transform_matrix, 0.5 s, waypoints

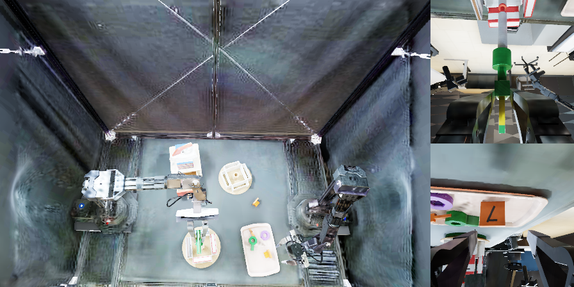R -179 -307 69, -24 73 -65, -95 -31 1, 56. L -145 51 304, -81 -6 -59, 8 -100 0, 15. Camera -224 9 1256, 44 -1 -90, 1 -100 2
right matrix: 0.192 -0.952 -0.240 -0.179 -0.616 -0.307 0.725 -0.307 -0.764 0.008 -0.645 0.069; gripper: 0.056
left matrix: 0.584 0.075 -0.808 -0.145 0.043 -0.997 -0.061 0.051 -0.811 0.001 -0.586 0.304; gripper: 0.015

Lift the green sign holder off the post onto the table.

right matrix: 0.215 -0.940 -0.266 -0.167 -0.608 -0.342 0.716 -0.292 -0.764 0.008 -0.645 0.064
left matrix: 0.586 0.003 -0.810 -0.153 -0.013 -1.000 -0.013 0.088 -0.810 0.018 -0.586 0.347; gripper: 0.000
